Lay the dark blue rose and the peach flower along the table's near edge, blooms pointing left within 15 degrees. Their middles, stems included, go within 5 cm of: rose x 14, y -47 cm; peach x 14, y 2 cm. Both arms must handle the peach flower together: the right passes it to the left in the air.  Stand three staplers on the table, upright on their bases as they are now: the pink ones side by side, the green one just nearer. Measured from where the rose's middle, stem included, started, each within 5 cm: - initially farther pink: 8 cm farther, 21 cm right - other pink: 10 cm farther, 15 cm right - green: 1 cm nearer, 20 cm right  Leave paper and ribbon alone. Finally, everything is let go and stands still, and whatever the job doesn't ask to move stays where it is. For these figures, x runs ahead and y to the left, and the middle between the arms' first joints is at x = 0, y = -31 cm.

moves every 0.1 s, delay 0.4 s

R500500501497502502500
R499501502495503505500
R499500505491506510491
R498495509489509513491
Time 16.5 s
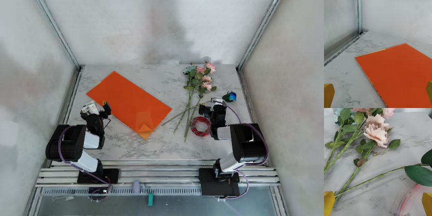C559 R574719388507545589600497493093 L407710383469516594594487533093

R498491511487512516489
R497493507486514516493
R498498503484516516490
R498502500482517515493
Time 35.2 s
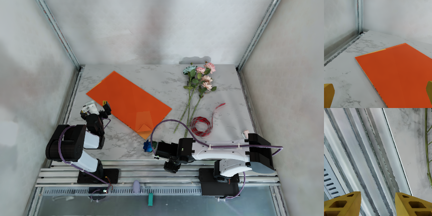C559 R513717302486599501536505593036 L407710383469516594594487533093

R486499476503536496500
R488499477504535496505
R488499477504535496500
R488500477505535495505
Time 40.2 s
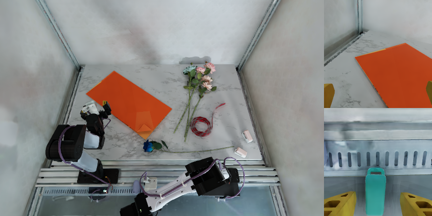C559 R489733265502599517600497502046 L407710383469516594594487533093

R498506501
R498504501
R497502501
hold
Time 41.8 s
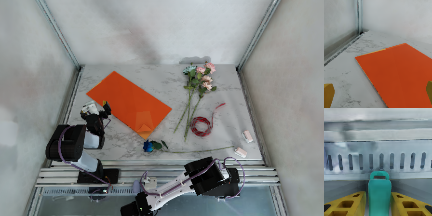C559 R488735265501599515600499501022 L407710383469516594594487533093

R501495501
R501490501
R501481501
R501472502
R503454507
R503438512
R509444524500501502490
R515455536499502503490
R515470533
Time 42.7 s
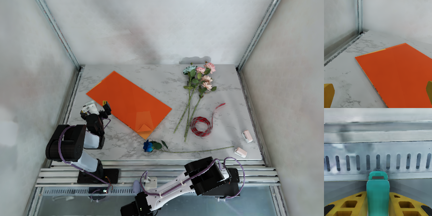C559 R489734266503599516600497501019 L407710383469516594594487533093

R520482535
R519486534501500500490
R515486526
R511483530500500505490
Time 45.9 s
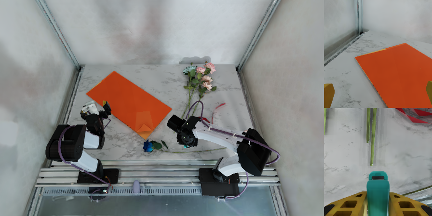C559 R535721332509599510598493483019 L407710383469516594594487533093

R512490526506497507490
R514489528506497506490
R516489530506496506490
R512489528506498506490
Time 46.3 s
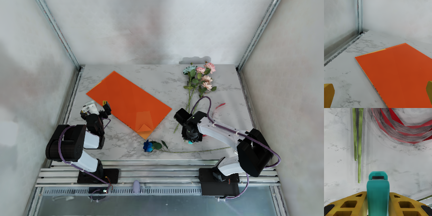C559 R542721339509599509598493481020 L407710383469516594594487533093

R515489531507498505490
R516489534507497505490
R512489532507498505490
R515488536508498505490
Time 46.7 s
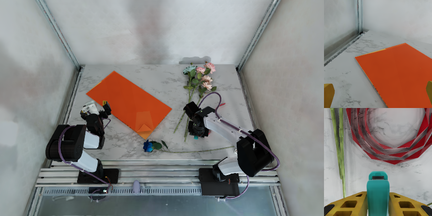C559 R550721345508599507598494479020 L407710383469516594594487533093

R516487539509497505490
R513486536509498505490
R517486538509498504490
R520487539509497504490
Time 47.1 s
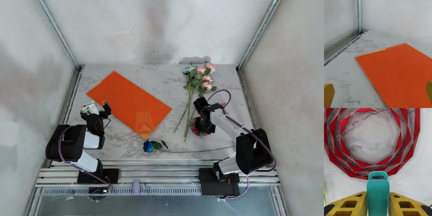C559 R559722349508600505597493477020 L407710383469516594594487533093

R516487535508498504490
R521487536509498503490
R523486538509498503490
R518486535509498503490
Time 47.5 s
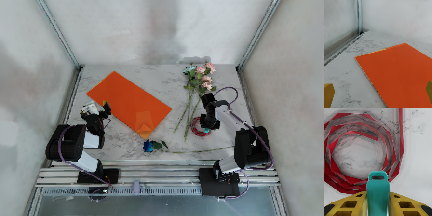C559 R566722355507600505597495476020 L407710383469516594594487533093

R523487537509498502490
R526487537509498502490
R521487534509498502490
R527487534509499502490
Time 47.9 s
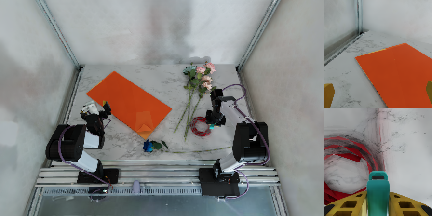C559 R574722360506600504597496474020 L407710383469516594594487533093

R528486535509498501490
R524486533509498501490
R528487532509499501490
R531487532509499501490
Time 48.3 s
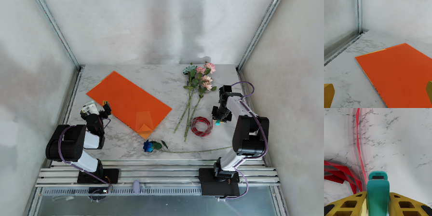C559 R582722366505600505596496473020 L407710383469516594594487533093

R526487530508499500490
R530487531508499500490
R532487531508499500490
R527487529508499500490
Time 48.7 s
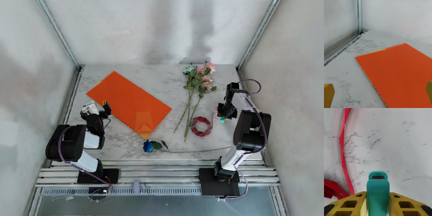C559 R591722371504600506596497472020 L407710383469516594594487533093

R529494525507499500490
R526499523507498500490
R521499523507498501490
R516503521507499500490
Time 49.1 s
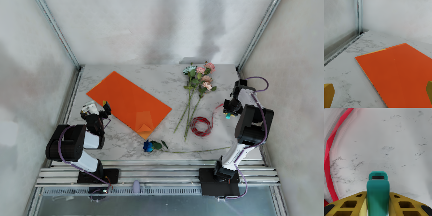C559 R600722377505600507595498470020 L407710383469516594594487533093

R509504521509499499490
R506505522510498499490
R506506520509499499490
R504508517507499500490
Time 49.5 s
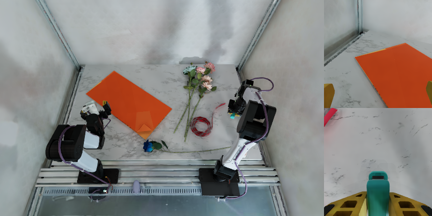C559 R607726378503600504595498469020 L407710383469516594594487533093

R504505515507499500490
R504503514507499500490
R503503514507499500490
R503504514507499500490
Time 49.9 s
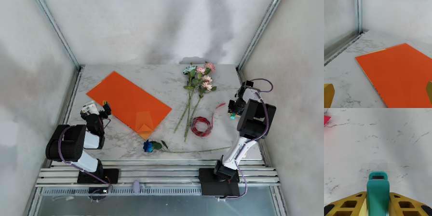C559 R608729380504600506595498469020 L407710383469516594594487533093

R503505514507499500490
R503502513507499500490
R504499514507499500490
R504496514507500500490
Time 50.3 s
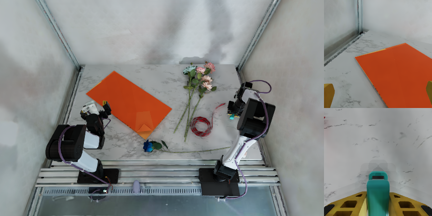C559 R608732380504600506595498470020 L407710383469516594594487533093

R503496514507500500490
R503496513507500500490
R503496513507500500490
R503496511506500501490
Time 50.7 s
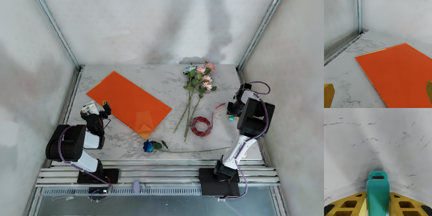C559 R608734380504600506595498470020 L407710383469516594594487533093

R502496508504500500490
R501497505
R500497503
R500497502
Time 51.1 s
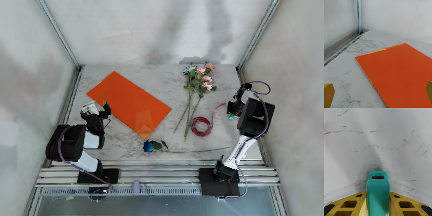C559 R609734382504599510595499470020 L407710383469516594594487533093

R500497501
R500497501
R500498501
R500498501
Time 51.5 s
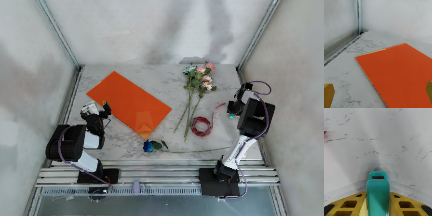C559 R609734383504599512595500470020 L407710383469516594594487533093

R500498501
R500498501
R500498501
R500498501
R500498501
R501498501
R501498501500500500514
R501498501500500500512
R500498501500500500511
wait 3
R500492499
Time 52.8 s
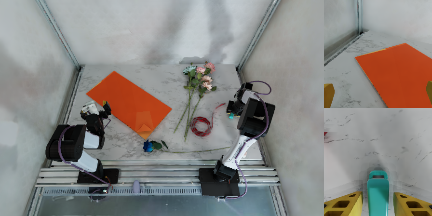C559 R609734383504599512595500470031 L407710383469516594594487533093

R500485499
R500470499
R499459496
R501457481499494501505
R504461467498488501505
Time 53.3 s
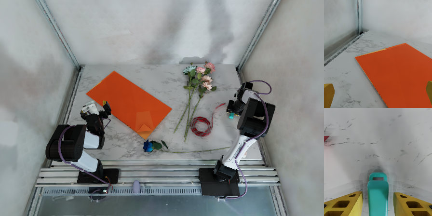C559 R610733384504599513595500470031 L407710383469516594594487533093

R503476464497488501500
R504490458495485502506
R501503454494482503505
R502507448494479503508
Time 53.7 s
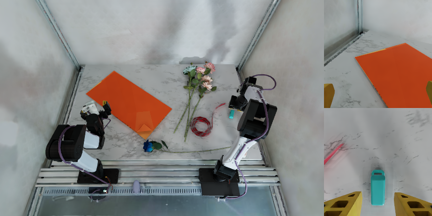C559 R611724386505599515596500471033 L407710383469516594594487533093

R504504448496478503505
R504500451498476502508
R503500454498475502505
R501502455498475502508
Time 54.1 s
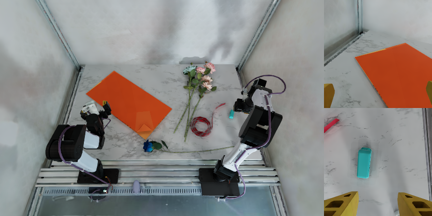C559 R615717375504599515599499485042 L407710383469516594594487533093

R499503457498477503505
R495504465498481504500
R494505470498483504505
R492507474499485504505
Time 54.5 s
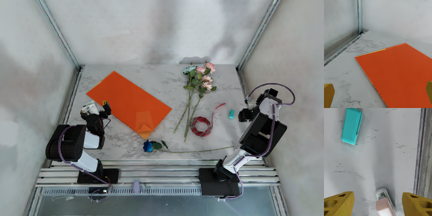C559 R620716361502599515600498505051 L407710383469516594594487533093

R491508475498488505500
R491507477499490504500
R490505481499491504500
R489505483499493504500
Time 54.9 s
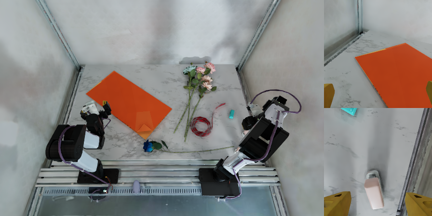C559 R624716353500599515598497521058 L407710383469516594594487533093

R490507486499495504500
R489510487499496505500
R489512487499497505500
R491510489499498504500
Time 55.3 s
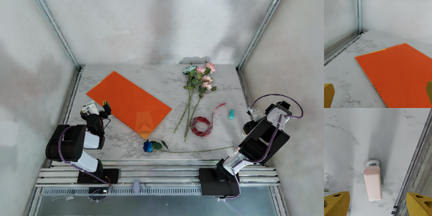C559 R625717348499599514595497530060 L407710383469516594594487533093

R492508492500498504500
R493506494500499503500
R492505495500500503500
R492505495500500503500
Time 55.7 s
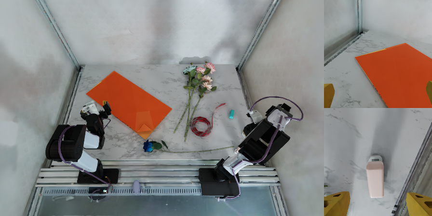C559 R624719346497599513594498534060 L407710383469516594594487533093

R492505495500500503500
R492505495500500503500
R494504496
R497501499
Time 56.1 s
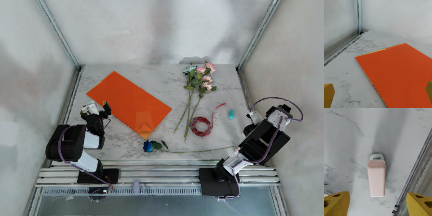C559 R624719345497599513593499536060 L407710383469516594594487533093

hold
hold
hold
hold
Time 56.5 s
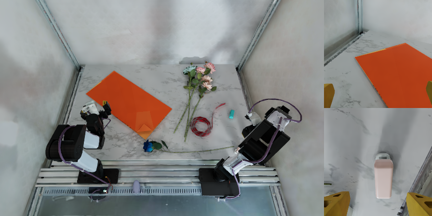C559 R623721344494599512593501536060 L407710383469516594594487533093

hold
R503509503500500500488
R506517506500499500488
R506517506500499500494
R504522505
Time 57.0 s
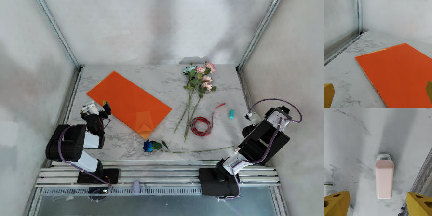C559 R622721344494599513593501536060 L407710383469516594594487533093

R502524503
R501525502
R501523502
R501520502
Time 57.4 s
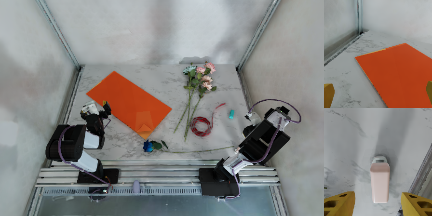C559 R624723345495599514593499536048 L407710383469516594594487533093

R501516502
R501516502
R500517501
R499518500498499502500
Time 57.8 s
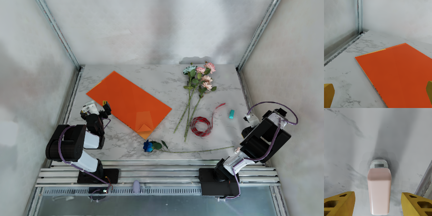C559 R624727345495599514593499536048 L407710383469516594594487533093

R499517500498499503500
R499514501498499502500
R499511500
R499510500
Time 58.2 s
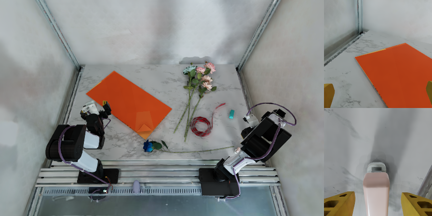C559 R624730345496599515593499536048 L407710383469516594594487533093

R499509500
R498509499498500503500
R498508499
R499504500
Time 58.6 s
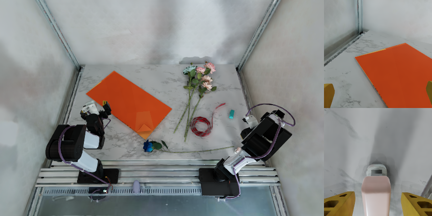C559 R624731346496599515593499537048 L407710383469516594594487533093

hold
hold
hold
R501500501500500500460
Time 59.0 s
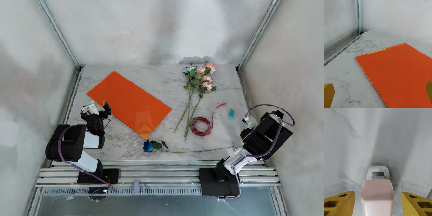C559 R624733345494599513593501537048 L407710383469516594594487533093

R501500500500500500460
R501499500500500499472
R501499500500500499479
R501499500500500500479
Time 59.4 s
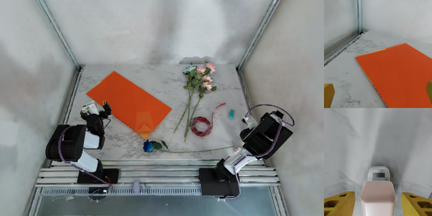C559 R624734345493599513593502537038 L407710383469516594594487533093

R501499500500500500479
R501495500
R501490500
R501481500
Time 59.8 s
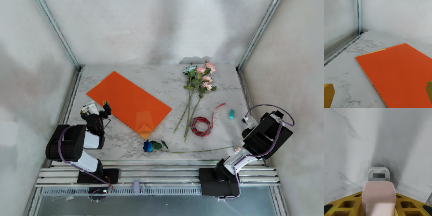C559 R624734346493599513593501537022 L407710383469516594594487533093

R500472500
R497461510499504500490
R493453520499507500490
R490460531499512500490
R486472536498515500490
R485486533496518501490
R488495532495520502490
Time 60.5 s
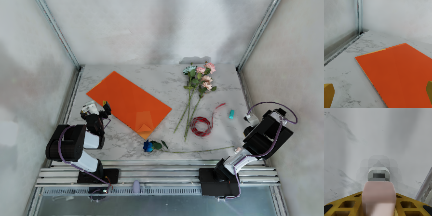C559 R625729348493599514593501536022 L407710383469516594594487533093

R491499532495520502490
R492499534495521501490
R492496536496520500490
R492496537497520499490
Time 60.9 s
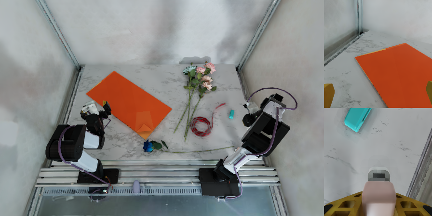C559 R622720362496598517596499528022 L407710383469516594594487533093

R493497536497520499490
R493497535496520499490
R493497535496520499490
R493497535496520499490
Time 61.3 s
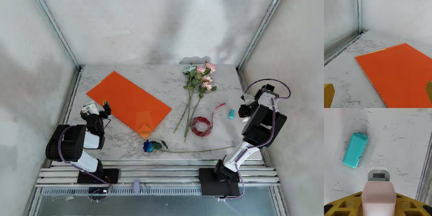C559 R620721375497599516599501513022 L407710383469516594594487533093

R492498534497520499490
R492499534497520499490
R493505532496519499490
R493508528496518499490
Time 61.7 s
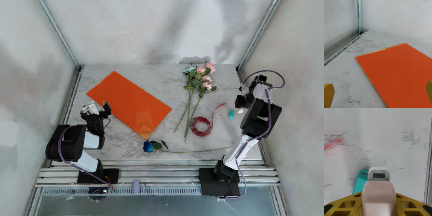C559 R617721388499599517600502498022 L407710383469516594594487533093

R495509518496515499490
R496513508496511499490
R498513503496509498490
R499513503497507497490
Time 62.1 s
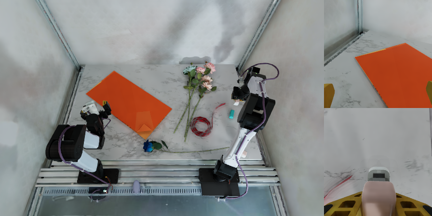C559 R615721402500599517599502483022 L407710383469516594594487533093

R499513505498505497490
R499511506499504497490
R499508506500503497490
R500508506500503496490
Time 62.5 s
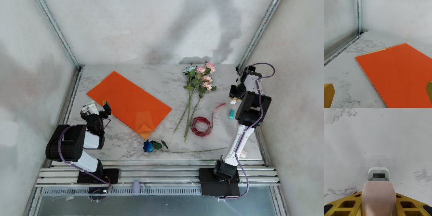C559 R614726405500599514597503474022 L407710383469516594594487533093

R500509506500503496490
R499512505500502496490
R499513503500502497490
R499511502499502497490
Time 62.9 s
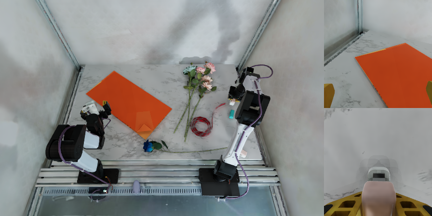C559 R613729405500599512596504472022 L407710383469516594594487533093

R500509502499502497490
R500506503499502497490
R500505503500502497490
R500505503500502497490
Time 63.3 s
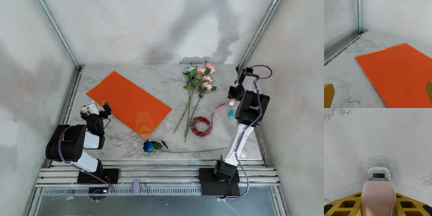C559 R613730406500599513596503471022 L407710383469516594594487533093

R500504503500502497490
R499505502499501497490
R499505500
R500503499
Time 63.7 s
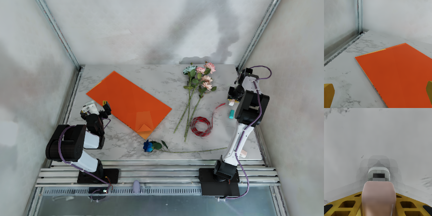C559 R613731406501599513596503471022 L407710383469516594594487533093

R501501499
hold
hold
hold
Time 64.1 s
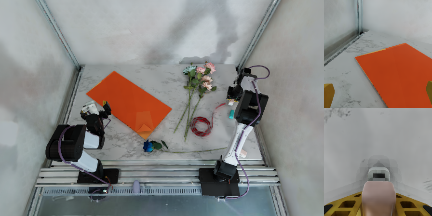C559 R613732407503599513596501471022 L407710383469516594594487533093

hold
R500499500500500500514
R500500500500500500514
R500500500500500500512
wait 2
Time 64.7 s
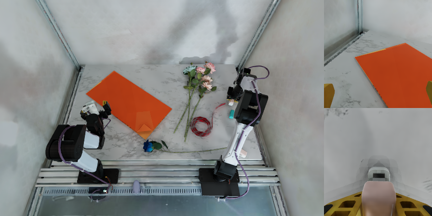C559 R613732407504599512595500470022 L407710383469516594594487533093

hold
R500489500
R500479499
R500459500
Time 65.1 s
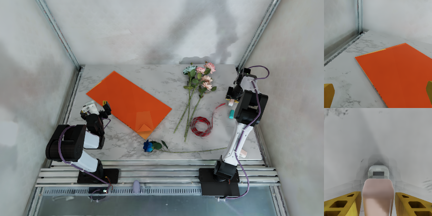C559 R613732407504599512595500470035 L407710383469516594594487533093

R500441500
R487443494504501498500
R472455484506502497500
R470470479504501498500
R468473488510501496500
R472476498517502494500
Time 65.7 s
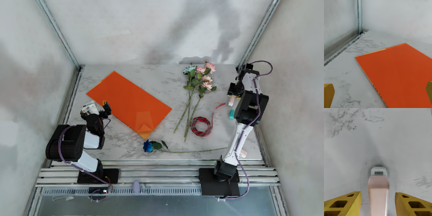C559 R614724410505599516595500470035 L407710383469516594594487533093

R470481496519504493500
R468479501522504492500
R469476507524504492495
R471475508525504492495
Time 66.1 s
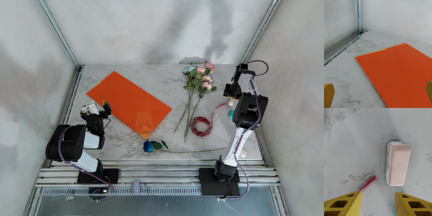C559 R603720402506599514596499470035 L407710383469516594594487533093

R472476508525505493495
R471477506525505493500
R470477506525505493500
R470477506525505493500
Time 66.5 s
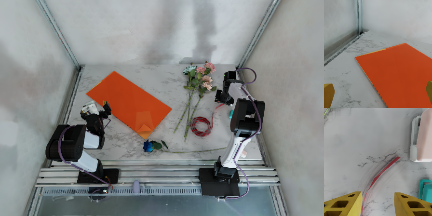C559 R591723396511596524595496470032 L407710383469516594594487533093

R470476507525506494500
R471476506526506495500
R471476505526507495500
R471476504526507495500
